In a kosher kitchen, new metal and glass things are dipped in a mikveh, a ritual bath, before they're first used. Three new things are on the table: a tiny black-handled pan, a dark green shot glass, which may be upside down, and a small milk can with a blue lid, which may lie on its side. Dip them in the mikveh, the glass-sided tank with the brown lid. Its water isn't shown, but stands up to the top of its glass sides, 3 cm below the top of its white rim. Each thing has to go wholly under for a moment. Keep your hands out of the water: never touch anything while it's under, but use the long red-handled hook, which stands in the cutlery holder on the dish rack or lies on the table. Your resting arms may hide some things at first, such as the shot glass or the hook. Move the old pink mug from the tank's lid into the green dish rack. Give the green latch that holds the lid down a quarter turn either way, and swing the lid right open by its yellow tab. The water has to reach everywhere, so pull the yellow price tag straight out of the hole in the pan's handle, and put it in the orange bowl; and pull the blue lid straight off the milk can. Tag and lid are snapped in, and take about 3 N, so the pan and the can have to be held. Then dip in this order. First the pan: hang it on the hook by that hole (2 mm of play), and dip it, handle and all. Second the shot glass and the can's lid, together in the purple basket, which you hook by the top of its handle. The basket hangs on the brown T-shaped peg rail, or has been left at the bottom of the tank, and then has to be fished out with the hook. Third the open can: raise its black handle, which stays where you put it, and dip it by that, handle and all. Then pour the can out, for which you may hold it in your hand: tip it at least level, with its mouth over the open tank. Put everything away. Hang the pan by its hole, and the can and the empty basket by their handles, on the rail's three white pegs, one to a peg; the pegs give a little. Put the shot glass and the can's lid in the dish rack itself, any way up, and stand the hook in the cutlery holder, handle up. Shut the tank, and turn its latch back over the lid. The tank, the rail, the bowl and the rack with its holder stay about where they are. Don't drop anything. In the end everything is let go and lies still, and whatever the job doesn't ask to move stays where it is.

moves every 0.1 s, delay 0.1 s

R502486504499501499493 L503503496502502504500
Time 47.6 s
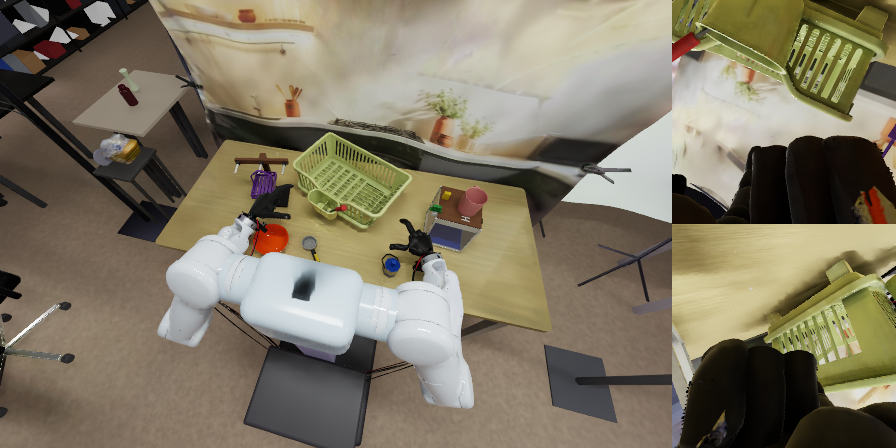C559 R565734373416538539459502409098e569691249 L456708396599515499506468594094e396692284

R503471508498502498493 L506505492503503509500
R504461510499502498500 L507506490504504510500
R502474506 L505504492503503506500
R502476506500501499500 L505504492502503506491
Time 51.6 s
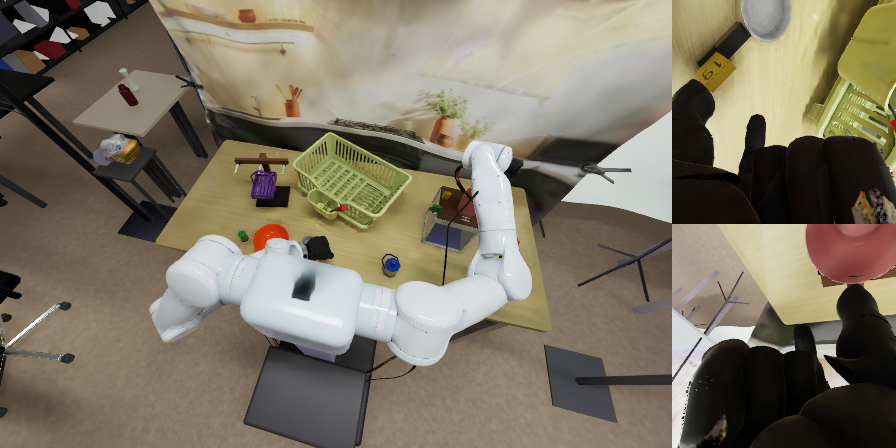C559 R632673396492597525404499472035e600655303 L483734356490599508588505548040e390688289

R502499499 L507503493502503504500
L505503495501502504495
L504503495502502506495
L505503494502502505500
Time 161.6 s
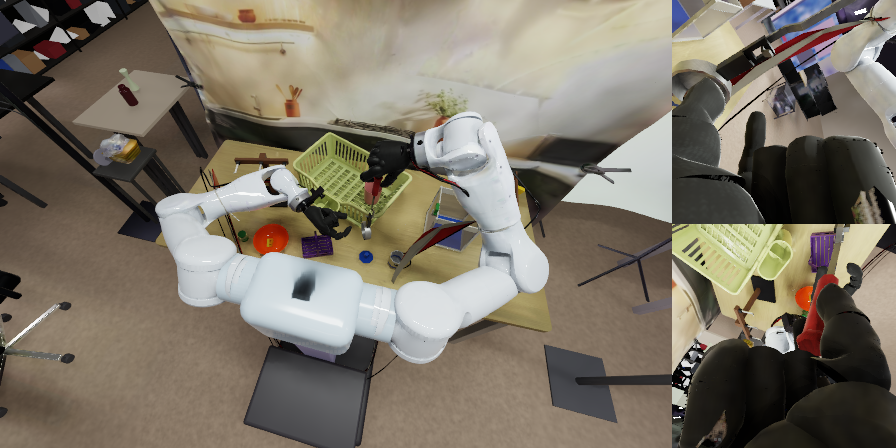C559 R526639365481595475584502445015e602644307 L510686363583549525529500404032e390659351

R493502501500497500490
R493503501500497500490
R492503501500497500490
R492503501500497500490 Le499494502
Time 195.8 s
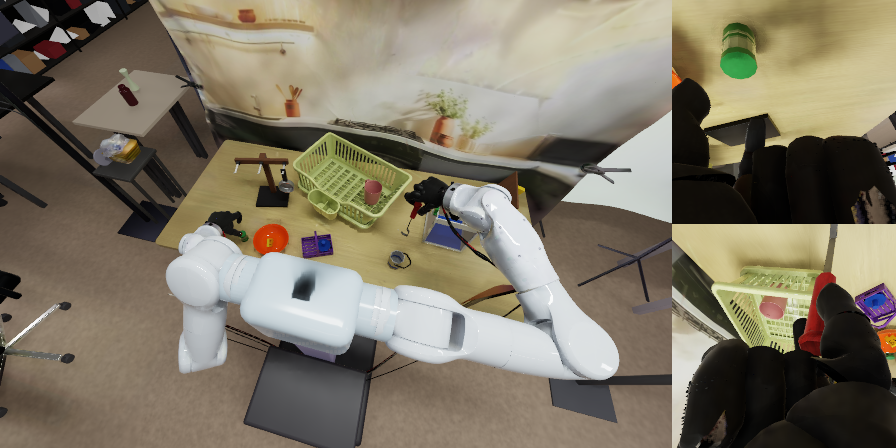C559 R564674368464593489527500404015e610637262 L399735385548587512475500597046e412693269

L494507498500498500500
L494506498
L496504499500499499500
L498502499
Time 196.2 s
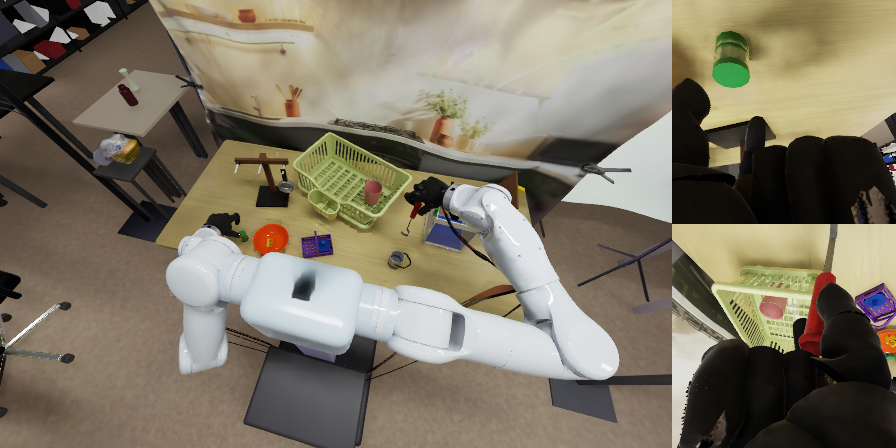C559 R564674368464593489527500404015e610637262 L397737385548587513473500596046e412692268

hold
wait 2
L500511501
L499519501
L501520501
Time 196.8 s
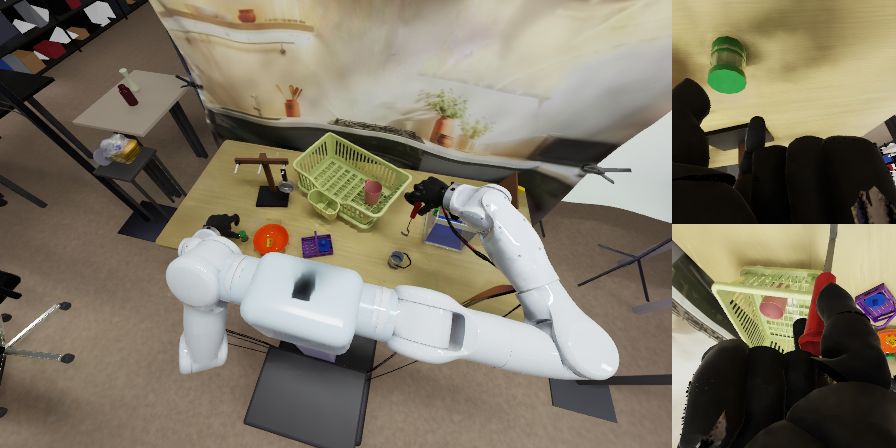C559 R564674368464593489527500404015e610637262 L396739385548587514473500596046e412693268

L501510501
L503508502
L503509502
L504510502
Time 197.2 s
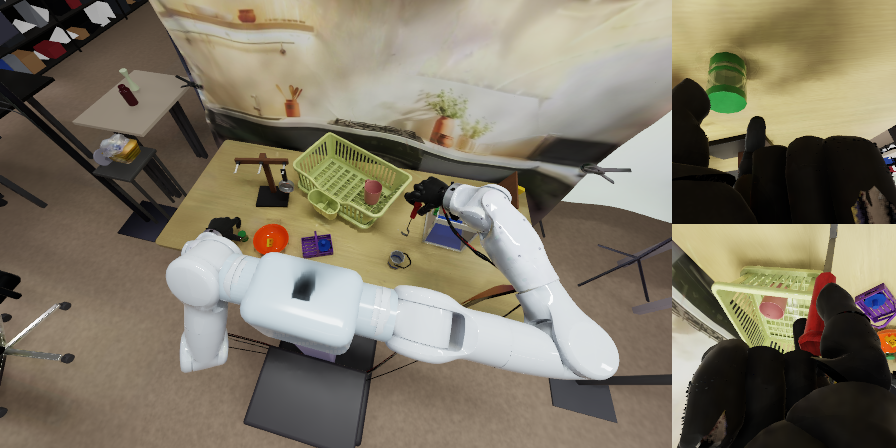C559 R564674368464593489527500404015e610637262 L397745385548587513473500596046e412693269

L503508502
L504507502
L504507502
L505507502
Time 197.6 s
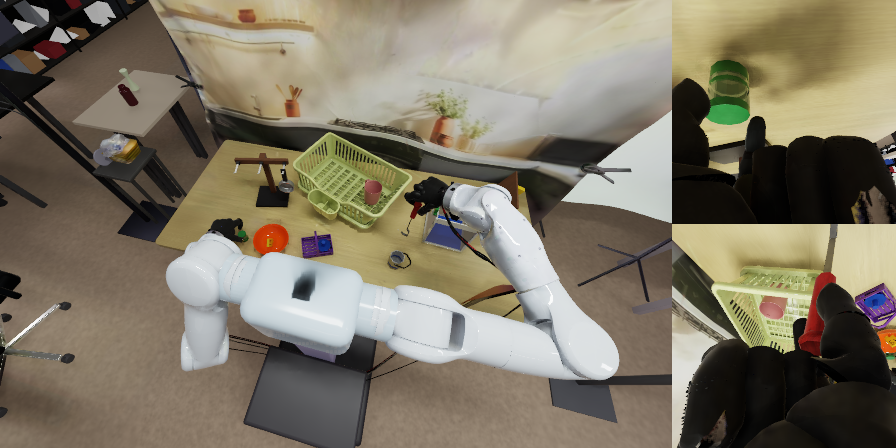C559 R564674368464593489527500404015e610637262 L397748385548587513473500596046e413694270

L505506502
L504503501500499500460
L502501501500499500460
L502500501500500500474
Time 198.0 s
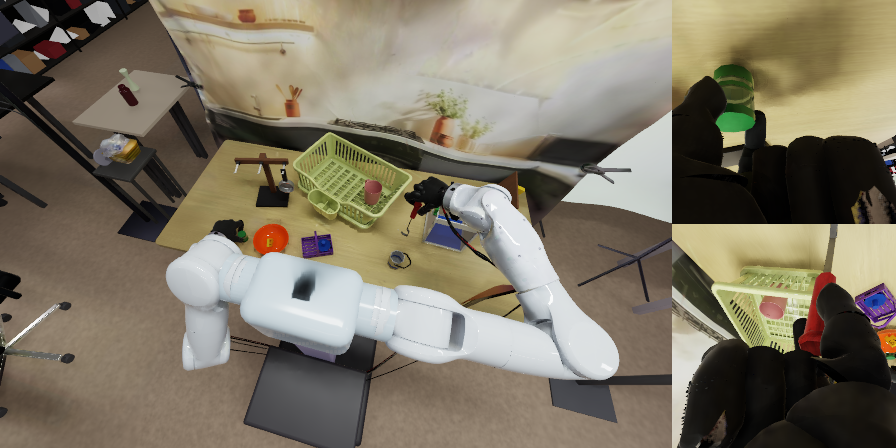C559 R564674368464593489527500404015e610637262 L398749386548587514472500596030e413694270

L502500501500501500474
L501500501500501500474
hold
hold
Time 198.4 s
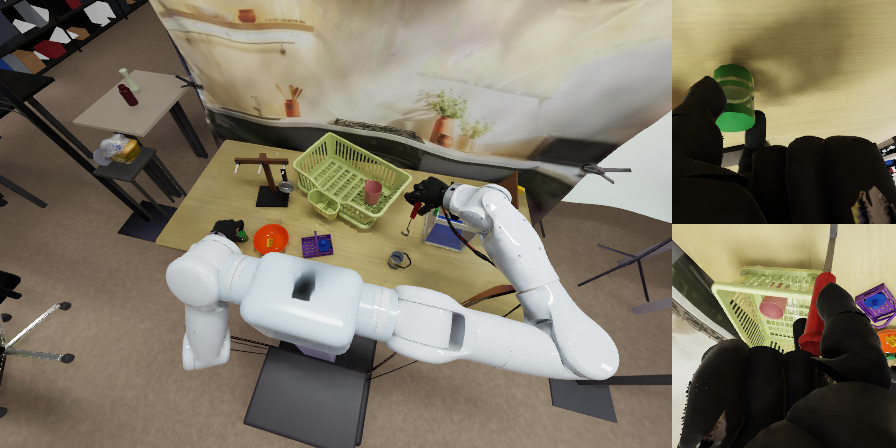C559 R564674368464593489527500404015e610637262 L398749386548587514472500596030e413694270

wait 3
L501488500
L501477500
L505469497501501500490
L511468492500502500490
L521475489500503500490
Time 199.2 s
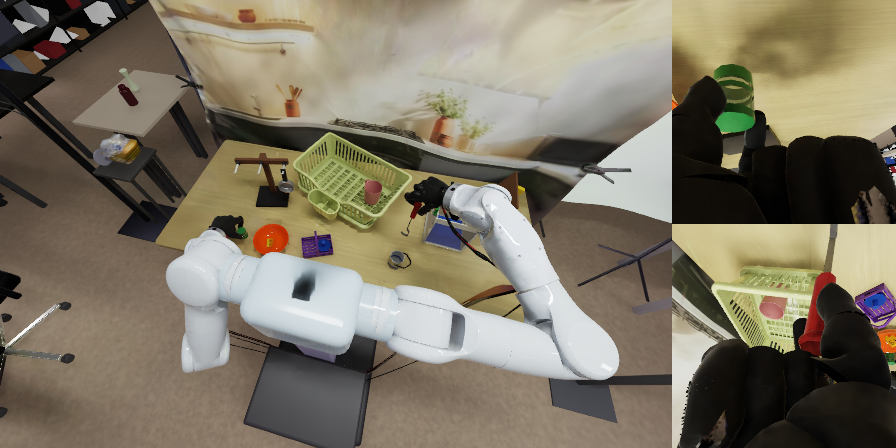C559 R564674368464593489527500404015e610637262 L402739385549586512474501597030e414693268

L527481489
L532486488500503500490
L522490492
L522494492
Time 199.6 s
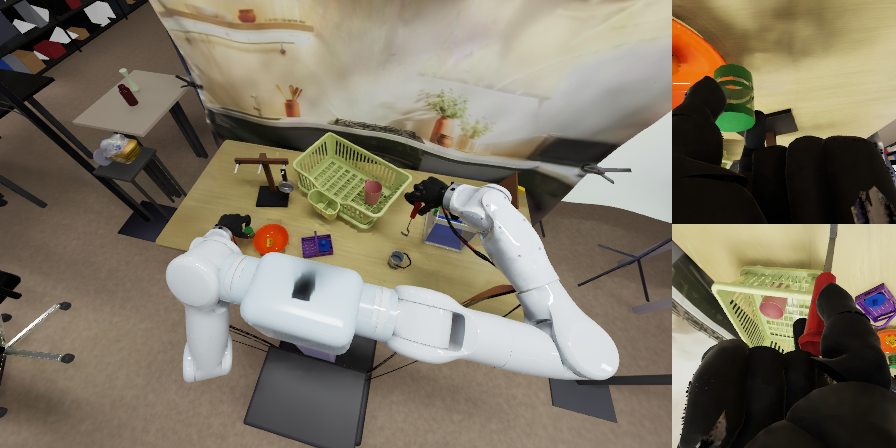C559 R564674368464593489527500404015e610637262 L411733381549586511478500597030e418691263

L529496490500501501490
L524496493
L524497493
L529497492
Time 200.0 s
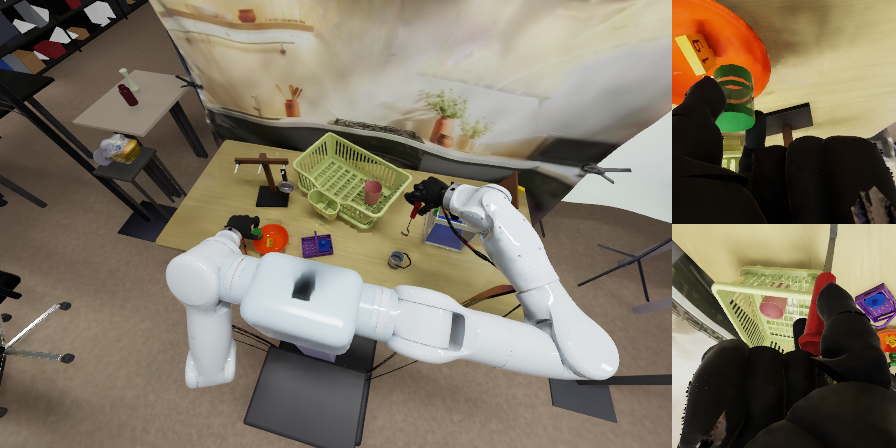C559 R564674368464593489527500404015e610637262 L421731378548587511479500598030e422690259

L531497492499501499490
L530498492e507494491
L533498492
L530499492
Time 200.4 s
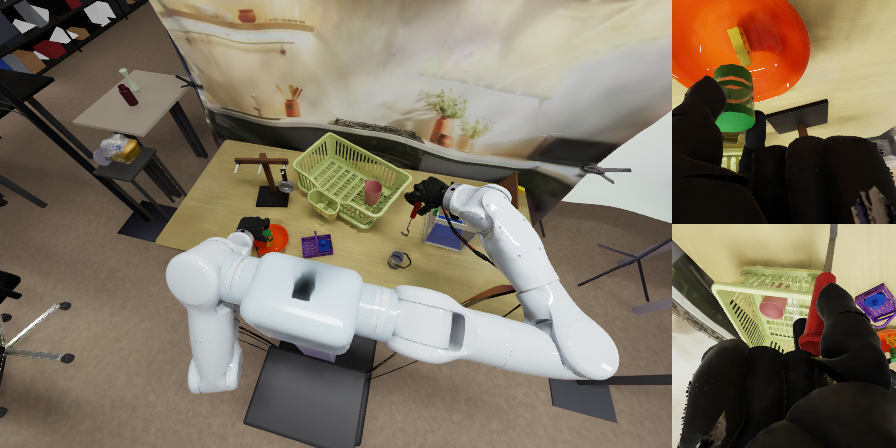C559 R564674368464593489527500404015e610637262 L434730375548587510479500598030e427688256

L530500494
L533502494
L531501495
L531504496500499498490
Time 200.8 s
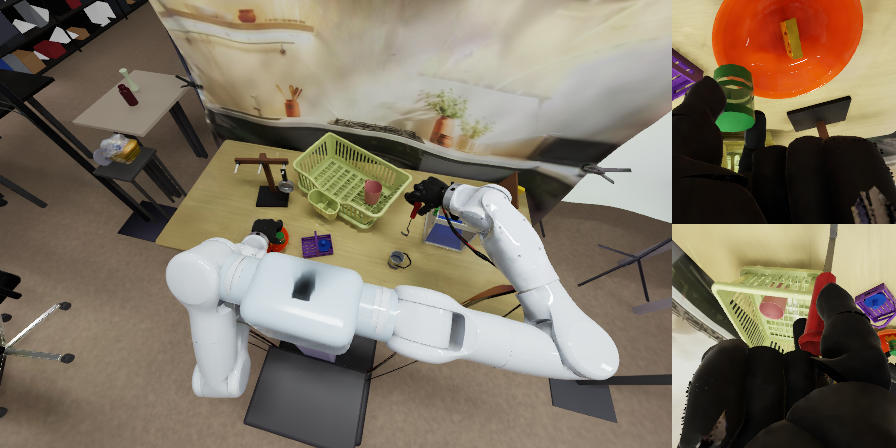C559 R564674368464593489527500404015e610637262 L446731373548587510480501598030e431686254

L532507498500497499490e502499499
L533508497e499501501
L524506497500500500490
L518505499500498499490
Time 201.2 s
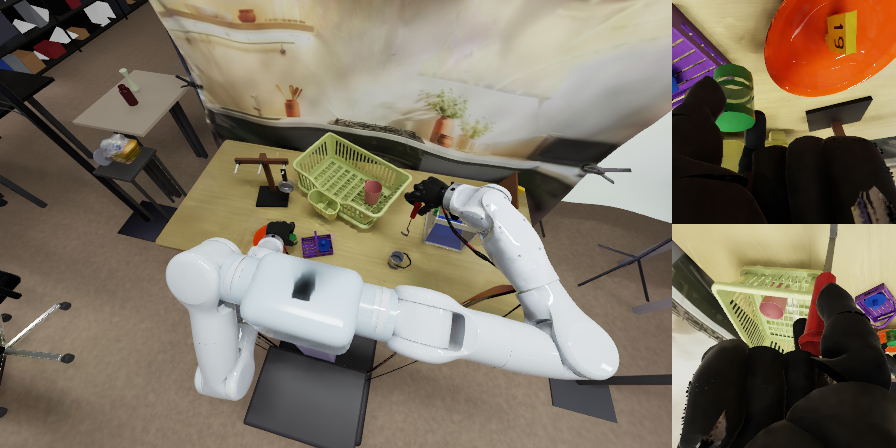C559 R564674368464593489527500404015e610637262 L457733373548587511477500597030e432686254

L516506500
L516505501500499500490e495504505
L512504501500498500490e491505505
L510503500
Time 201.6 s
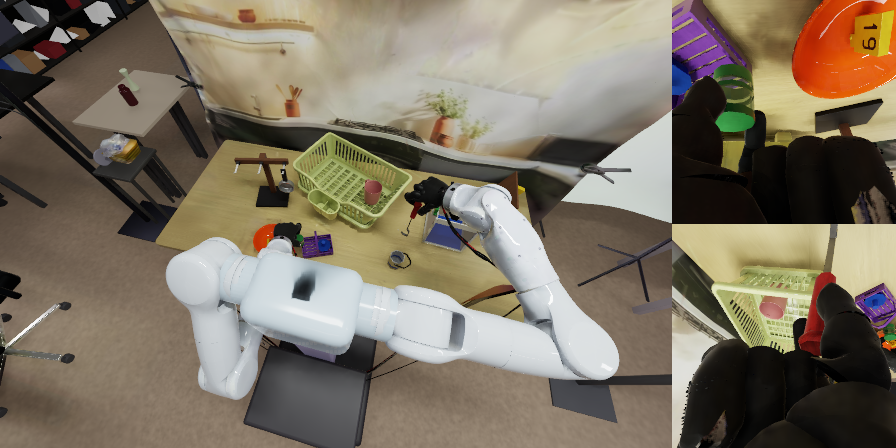C559 R564674368464593489527500404015e610637262 L463735373548587513474500596030e433687255

L509503500
L507502500
L507502500500499500490
L507502501e496503504
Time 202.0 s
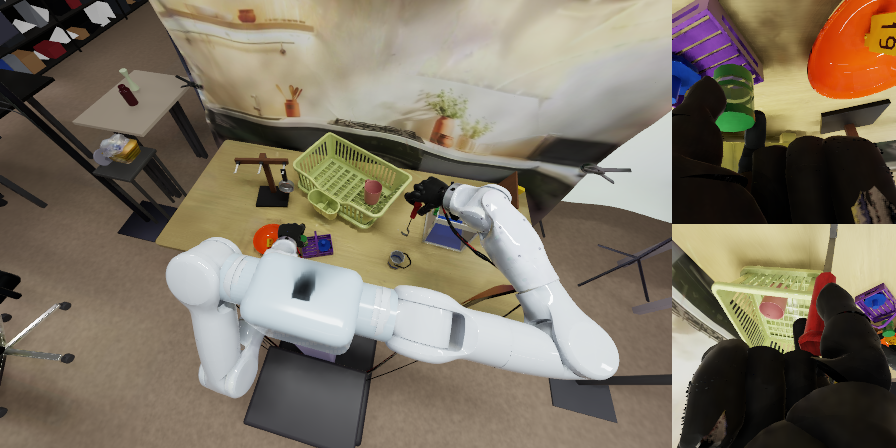C559 R564674368464593489527500404015e610637262 L466736373548587513473500596030e433688256

L506502500e493503504
L503501500
hold
hold
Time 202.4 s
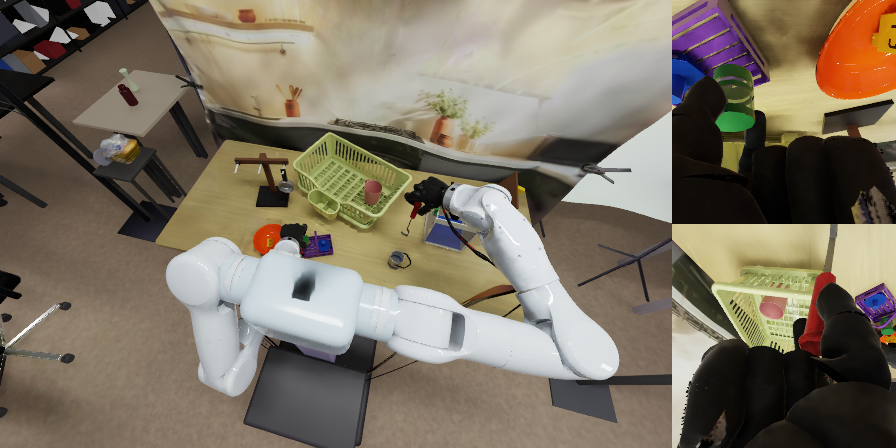C559 R564674368464593489527500404015e610637262 L468737373548587513473500596030e432689257

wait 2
L504509500500499500490
L507516500
L506514499
L503511500
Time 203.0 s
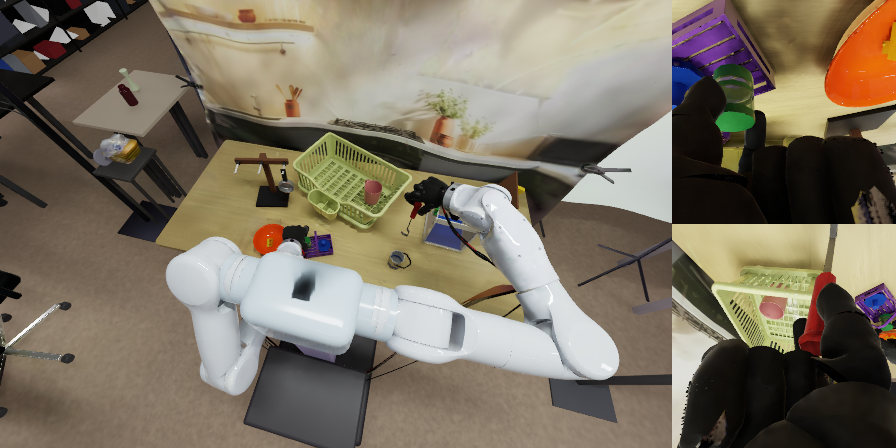C559 R564674368464593489527500404015e610637262 L469741373548587513472500596030e433689257

L502510501
L501510500e494503504
L500505501e493502503
L501505501
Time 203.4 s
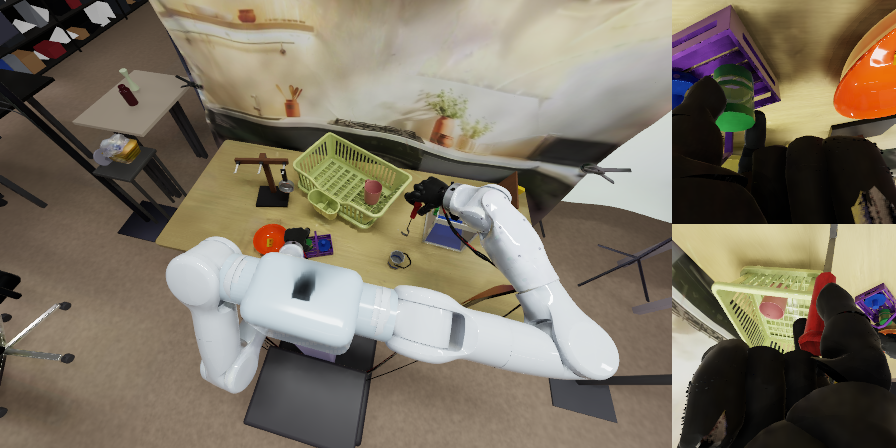C559 R564674368464593489527500404015e610637262 L470745373548587514472501596030e432690259

L501506500
L500507500
L500507500
L499505501
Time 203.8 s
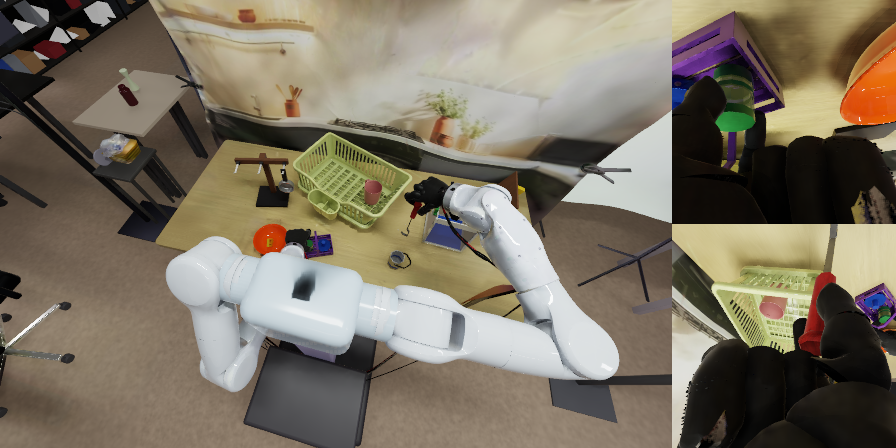C559 R564674368464593489527500404015e610637262 L471747373548587513472501596030e432691259

L498503501500499500522
L498501501501499500522
L499500501501499500515
hold
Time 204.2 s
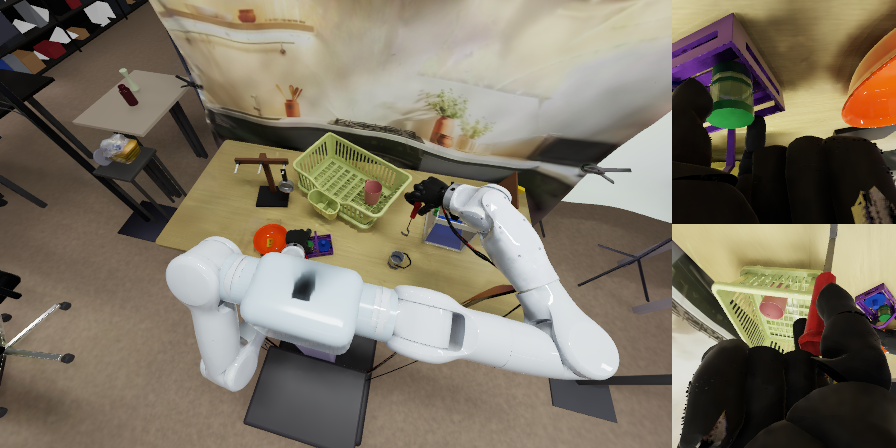C559 R564674368464593489527500404015e610638263 L471748373548586514472500596044e432691259

hold
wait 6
R485502502500496500490 L498495499
R470504503500493500490 L498489499
R472501503501494502490 L499490500
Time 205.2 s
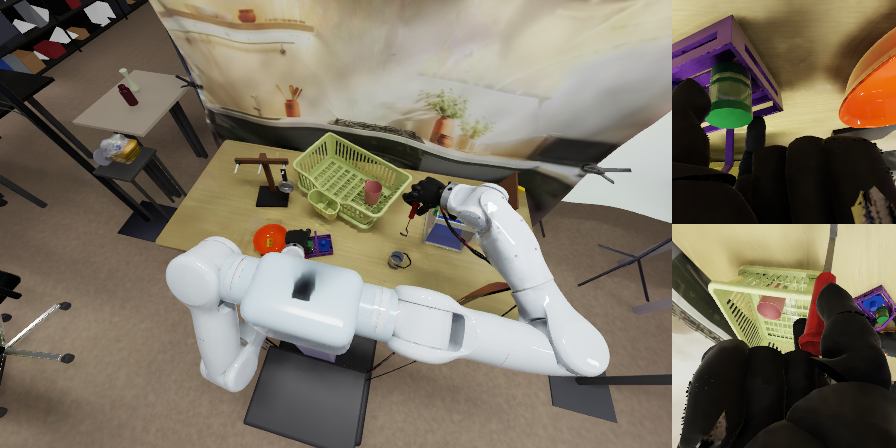C559 R561675369465593488530499405015e610642265 L470747373548587515471500596045e432690259

R473500503501494501490 L498488500
R469503503500492500490 L497485499
R473502502500493500490 L497487500
R474502502501494500490 L494485501
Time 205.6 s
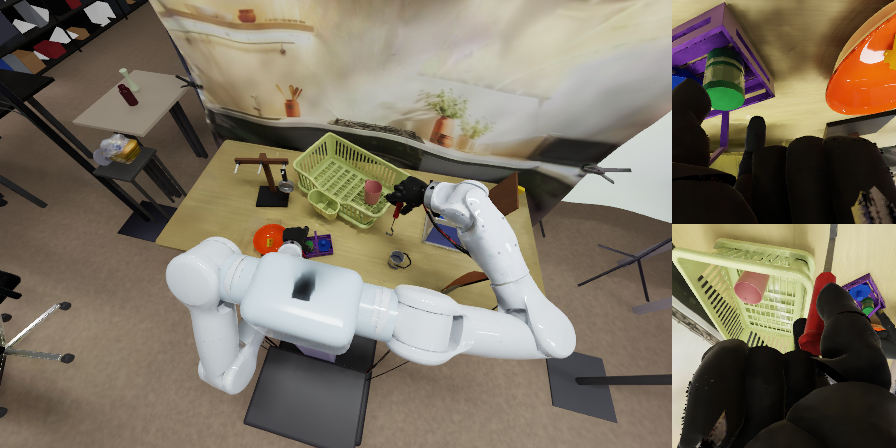C559 R548676370465592484540499408015e607654275 L468742373548586515471500596045e431689258

R468503503501492500490 L490480501
R473502501500493501490 L491483502
R475501502500494500490 L490484512500497500500
R472503503500494500490 L488482522499495501500
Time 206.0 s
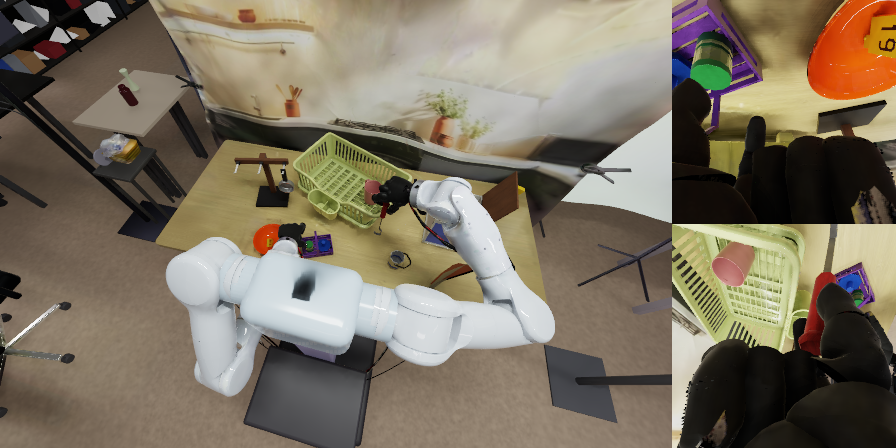C559 R539677371467593482547500412015e605659281 L465736373548587514470500595045e430689258

R473503502500494501490 L489479525501495501500
R475503502500494500490 L489481526501495501500
R474503503500494499490 L488481529500494502500
R473502503500493500490 L488480530500494502500
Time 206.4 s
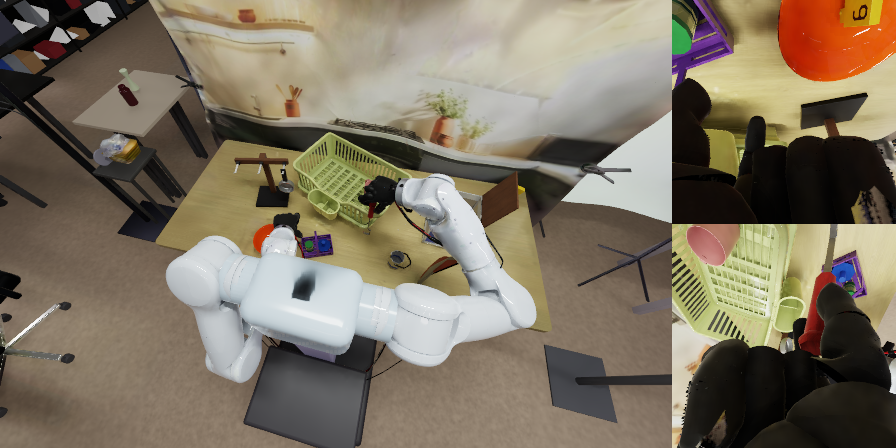C559 R528678371468593479554500416015e601664289 L460730382544588517463501593045e433694265

R474503503500493500490 L489481530500495501495e504515533
R473503503500494500490 L488481530500494501495e502514536
R474503502500494500490 L488481529501494502500
R476503502500494500490 L488481530501495502500
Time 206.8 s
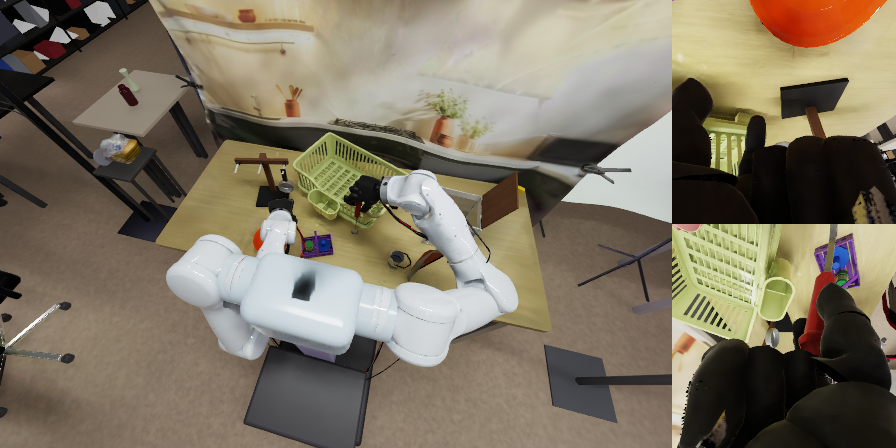C559 R517679372470593476562500422015e596668298 L455723394541589519455501589043e437700279

R476503502500494500490 L488481530500494502500
R478503502500495500490 L488481529500494502500
R473503503500494500490 L495488517
R467504504500492500490 L498495506
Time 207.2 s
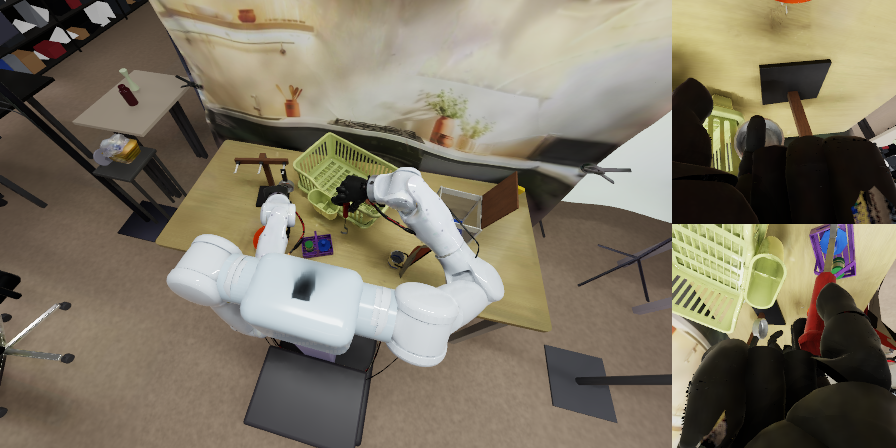C559 R507680373472592474568500427015e591670305 L450716404536591522448500586043e440702291

R476503502500494500490
R479504502500495500490
R477504503500495499490
R476504501500494500490
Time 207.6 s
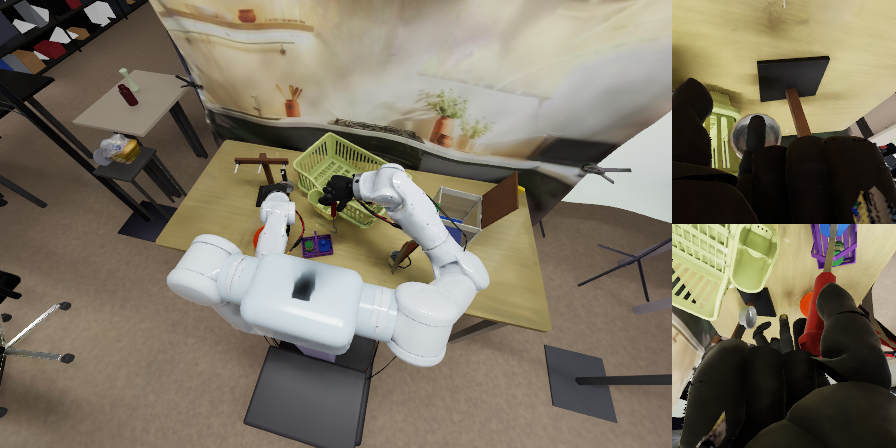C559 R496681374474593472574500433015e584672312 L450716405536591522448500585043e440702292

R482503502500495500490 Le495501502
R489502501 Le494501502
R494505501e492506502
R496509501e493507499
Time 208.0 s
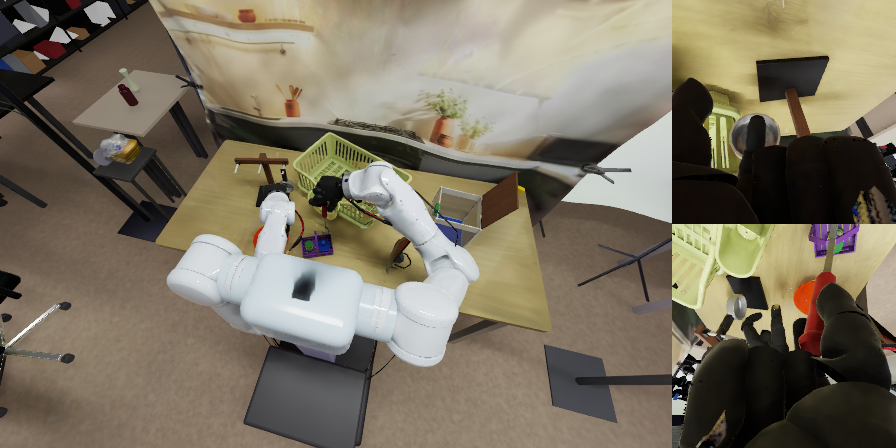C559 R490683375476593471578500437015e579673316 L450716405536591522448500585043e439703293

R496509500499499500490
R497507500
R497507500
R497508500
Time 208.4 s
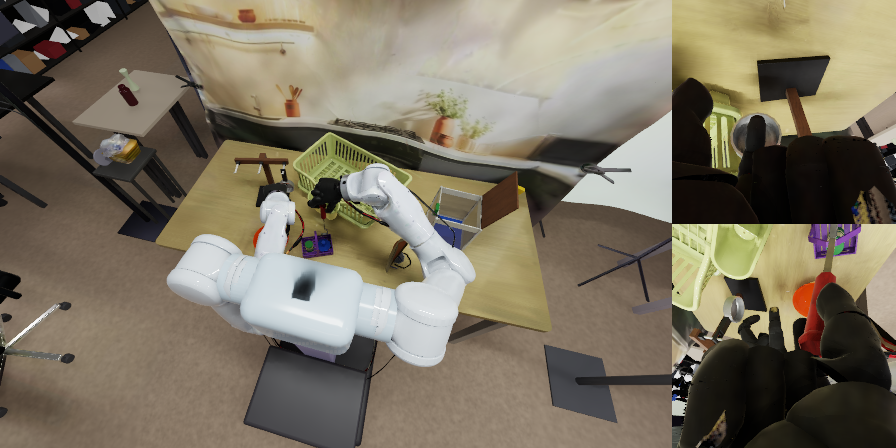C559 R489686375476593470578500438015e578674315 L450716405536591522448500585043e439703293

R496508500500499500490
R497505500
R499502499
hold
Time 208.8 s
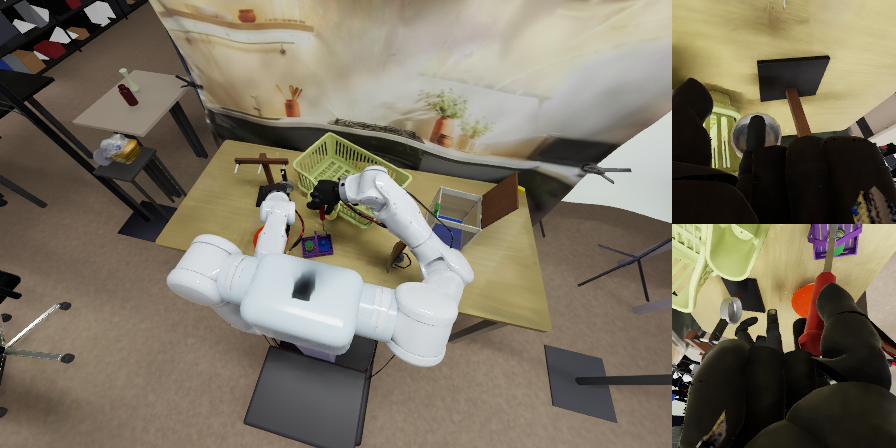C559 R488688375477593470579500438015e577676315 L450716405536591522448500585043e438703293

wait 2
R499509501500499500490
R499517503500498500490
R499521502
R499518502500498500490
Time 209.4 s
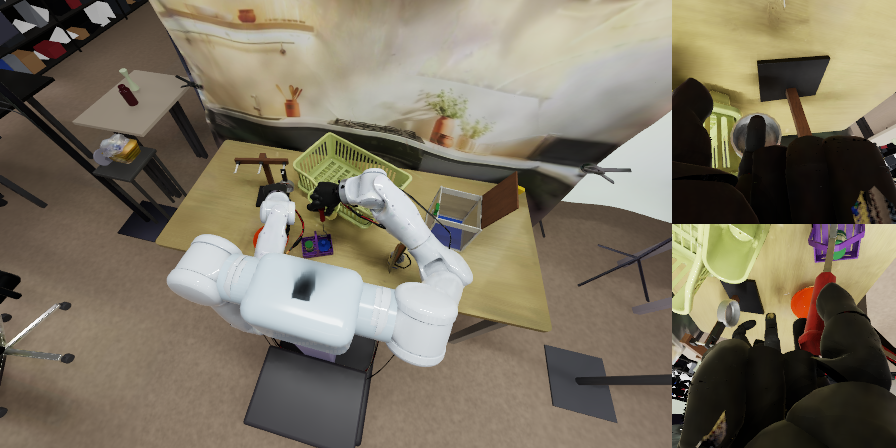C559 R488693376477593470580500439015e577677314 L450716405536591522448500585043e438703293

R499511501
R499504500
R494500499
R489500498
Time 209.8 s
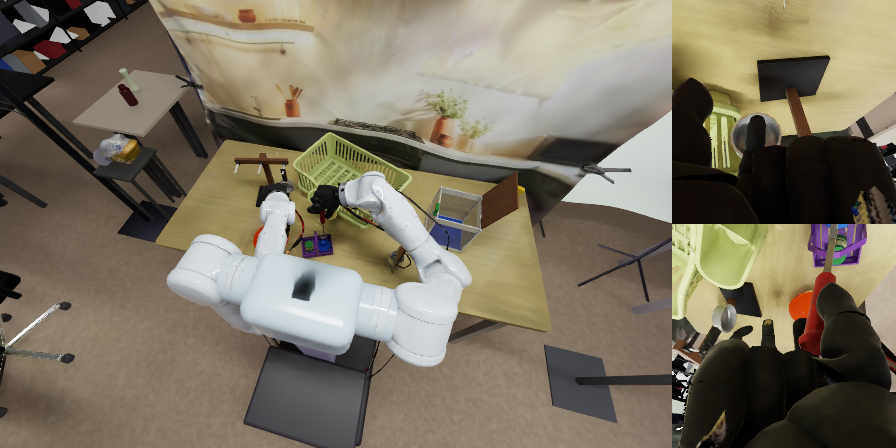C559 R487696376478593470581500441015e576678313 L450716405536591522448500585043e438703293

R486501498
R486501498
R488500498
R491500499
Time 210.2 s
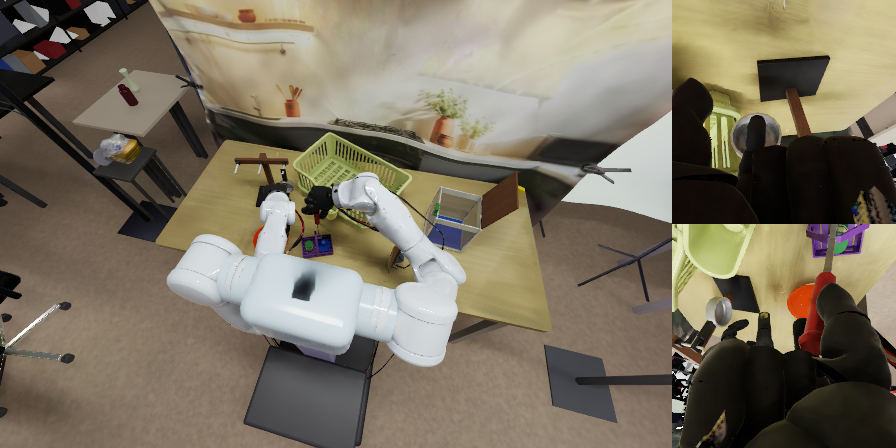C559 R482696375477593470581501441015e573679315 L450716405536591522448500585043e438703293

R495500500
hold
R500495501
R500490501
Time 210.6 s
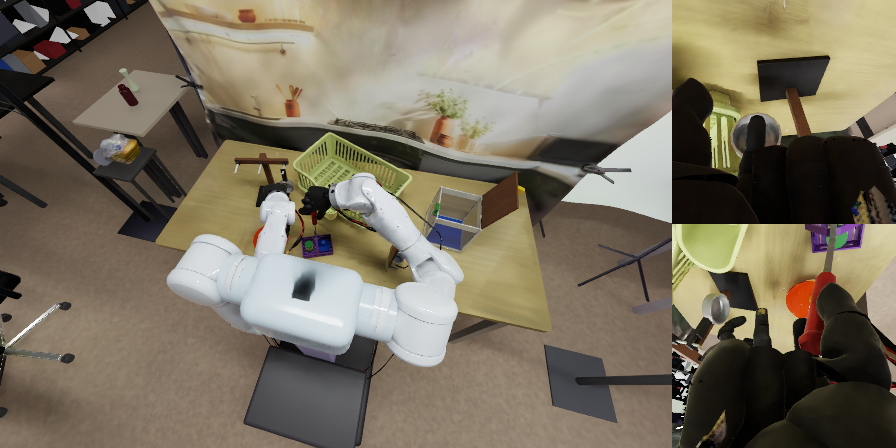C559 R481696375478593470581500441015e572679315 L450716405536591522448500585043e438703293

R499487500
R499486500
R499484500
R499482500
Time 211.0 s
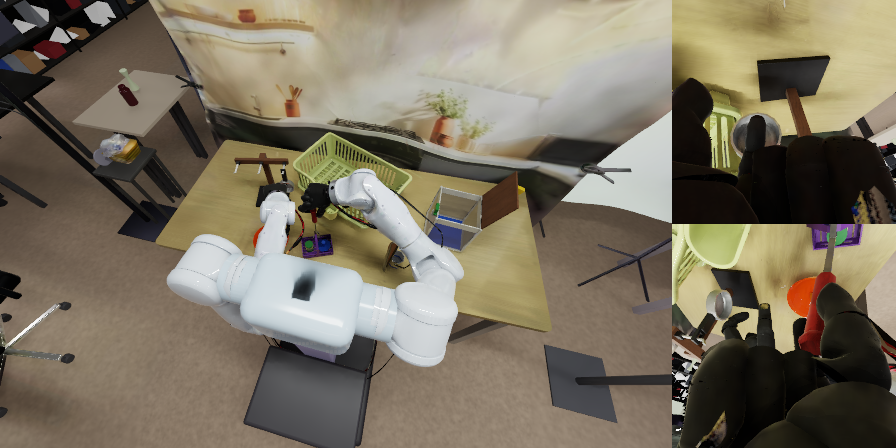C559 R481691375478593469580499441015e572677318 L450716405536591522448500585043e438703293

R499480501
R499479501
R499487501
R499494500
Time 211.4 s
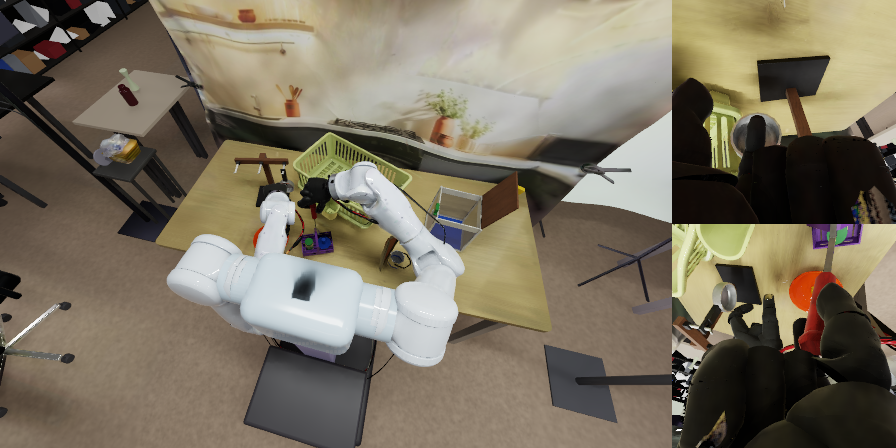C559 R481685375478593470580500441015e572675320 L450716405536591522448500585043e438703293

R499498499
R499498499
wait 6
R502498500500501500490
R504496500500502500490
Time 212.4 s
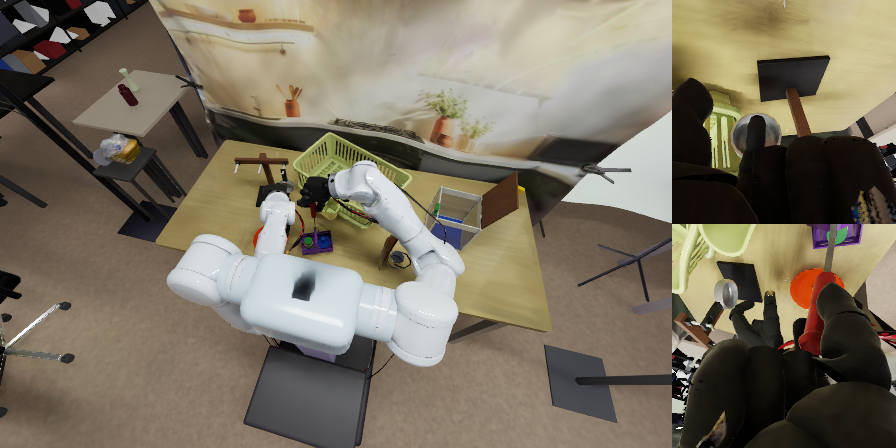C559 R480684375477593470580500440015e573674320 L450716405536591522448500585043e438703293

R508491499500504500490
R512487498500505500490
R519479496500508500490
R525474495501511500490
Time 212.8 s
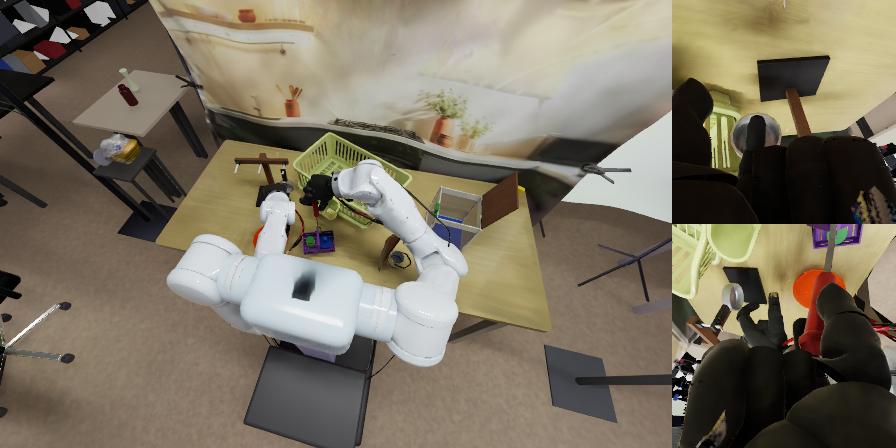C559 R484680374475592470576500435015e575673319 L450716405536591522448500585043e438703293

R530466495502513500490
R533463493501514500490
R536458493502515500490
R538457493502516500490
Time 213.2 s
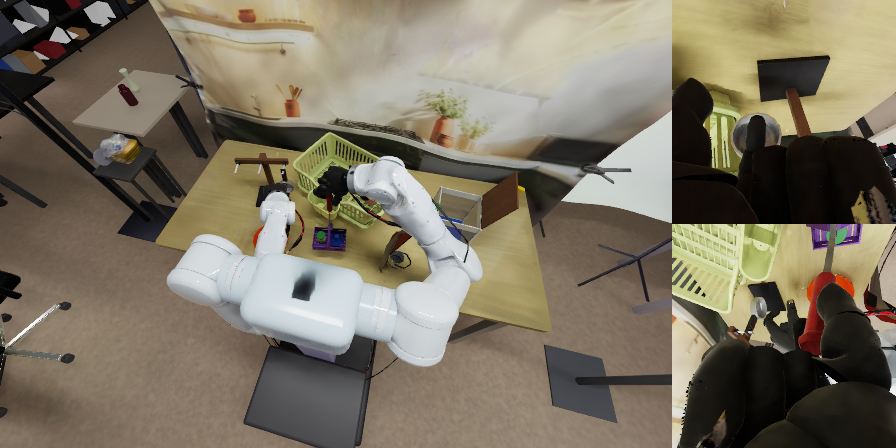C559 R497666371470592476562499422015e582669316 L450716405536591522448500585043e438703293

R540456494502517500490
R541457495502517500490
R542458495502517500490
R543459496502517500490e530462485
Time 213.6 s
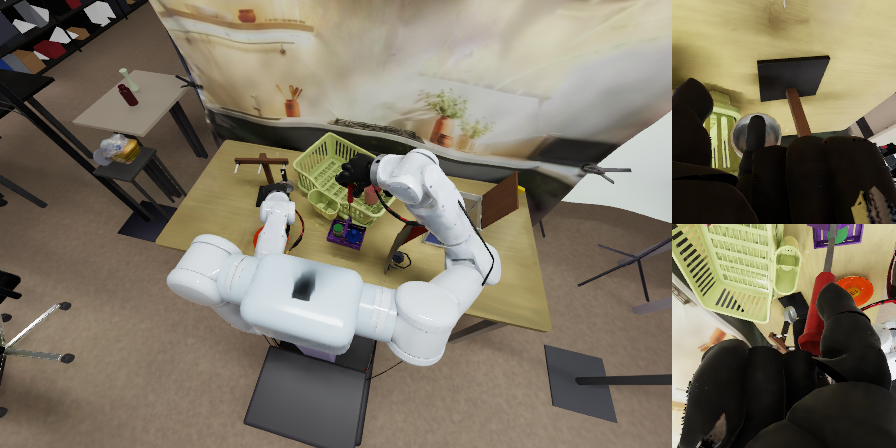C559 R515647367464592485539500408015e592658313 L450716405536591522448500585043e438703293

R544461497502516500490e532458479
R547462499502517499490
R548463499501517499490
R548463499501517500490e519468475
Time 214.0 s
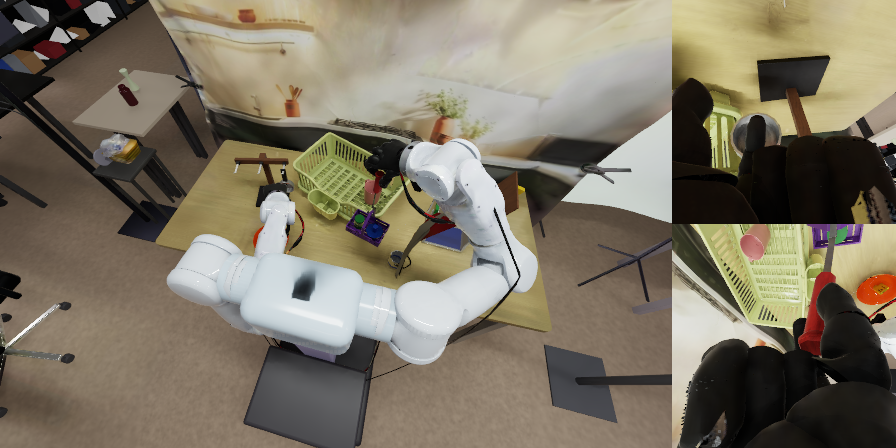C559 R533632365463593494516500401015e602645306 L450716405536591522448500585043e438703293

R549465500501517501490e519467471
R551466501501517500490
R550469501501516500490
R550469501501517500490e509477478
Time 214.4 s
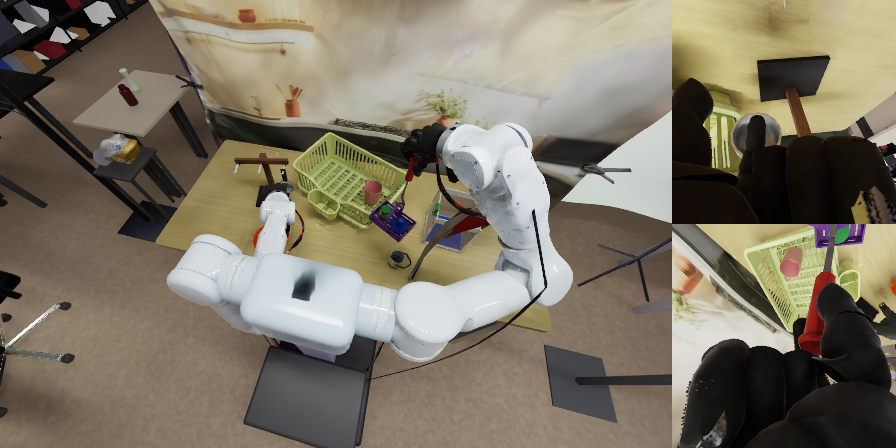C559 R553619365462592503494501400015e607634297 L450716405536591522448500585043e438703293

R544475502501515500490e508478477
R538482503501513501490
R533487504500511501490
R534490505500512500490
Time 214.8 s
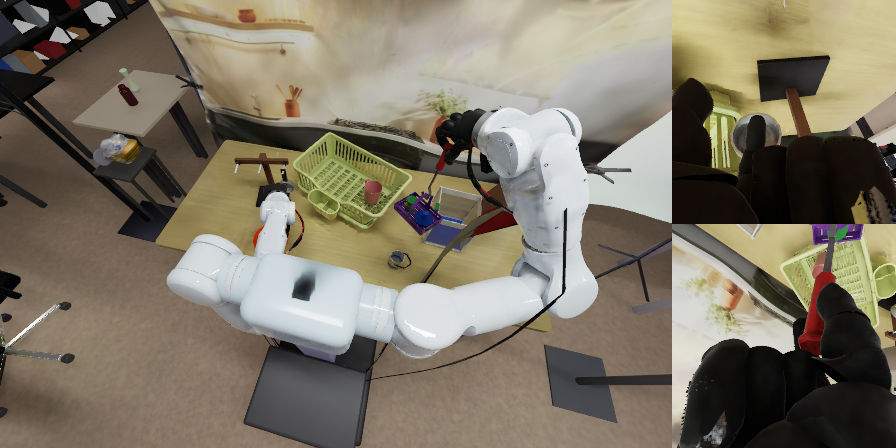C559 R567612366463592510477502403015e609628291 L450716405536591522448500585043e438703293

R535493507500514500490e503488485
R530496507500512500490e503487484
R531501509500512500490
R533505513500513500490
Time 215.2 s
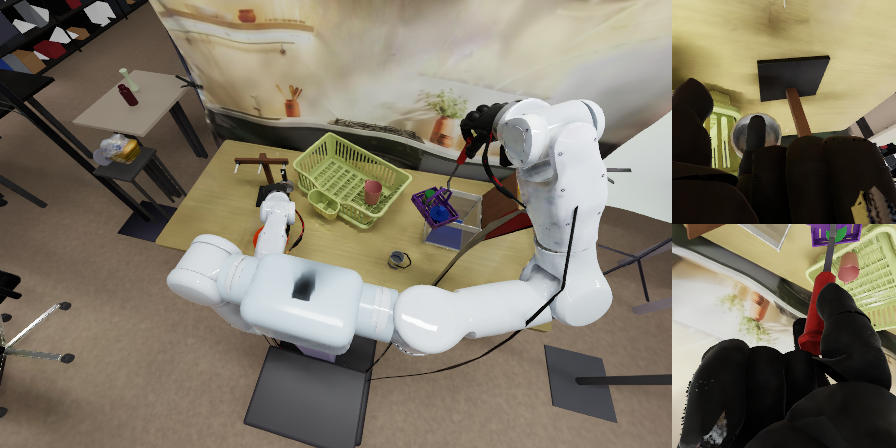C559 R579609368465592517461502408015e610625287 L450716405536591522448500585043e438703293

R528506511500512501490
R526511513500512501490e501497492
R529515516500513500490e501497492
R529517515499513500490
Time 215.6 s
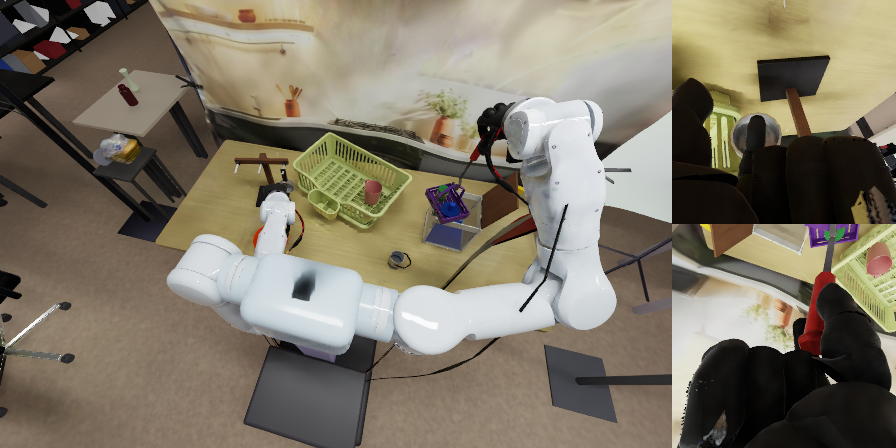C559 R590612374468592523445502416015e610625286 L450716405536591522448500585043e438703293

R527518515499512500490
R527520517499512500490
R526522518499512501490
R516515511499508501490
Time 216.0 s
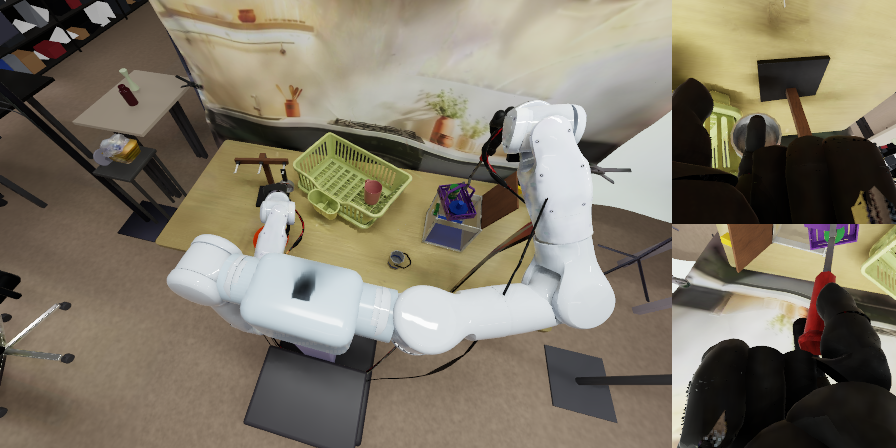C559 R601619380473592528431502428015e610625286 L450716405536591522448500585043e438703293

R516515511499508500490
R522518516500511499490e499498503
R523522517499511500490e499498504
R522518514500510500490
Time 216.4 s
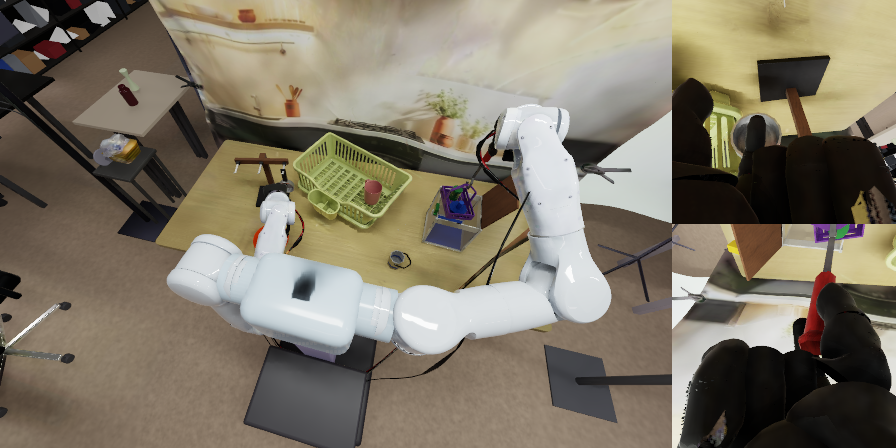C559 R609627387477592532421501439015e610626288 L450716405536591522448500585043e438703293

R518515512500508500490
R515514509499507500490
R512511508500506500490
R508506505500503500490
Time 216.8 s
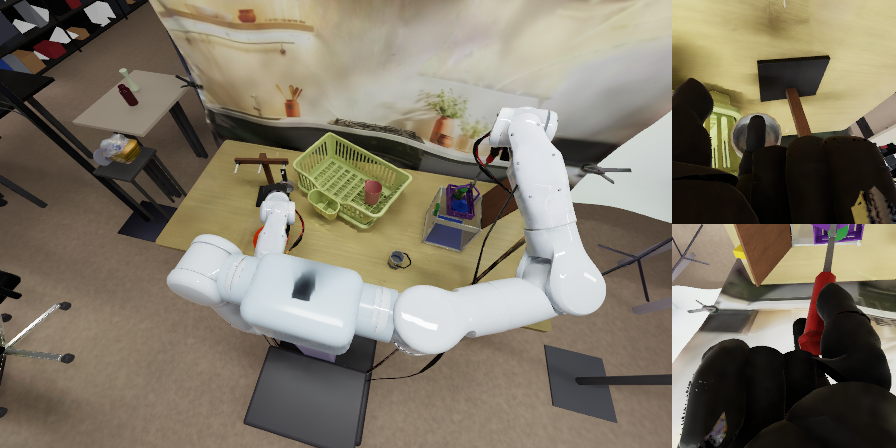C559 R615632391480592534415501447015e609626291 L450716405536591522448500585043e438703293

R507505504500503500490
R508505504500503499490
R507506504499503499490
R507506504500503500490
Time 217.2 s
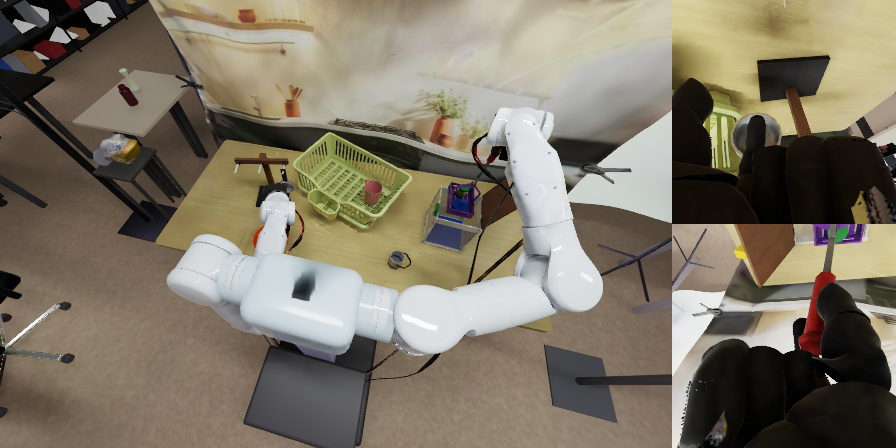C559 R617633392481592535414502450015e609626292 L450716405536591522448500585043e438703293

R507505503e500495499
R507505503500503500490e500494499
R509503502499504499490
R506502501
